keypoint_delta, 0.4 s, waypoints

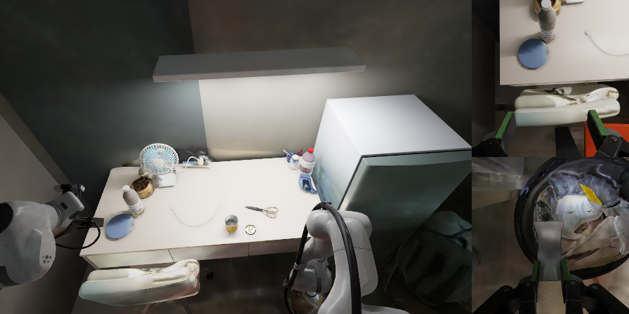R 366 1480 485, 1 100 1, 16 1 -99, 29. L -510 742 427, -3 88 47, 100 1 5, 91. Camera 1866, -1 71 71, 100 2 0

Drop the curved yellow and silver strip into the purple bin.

R495534488502501480495500518
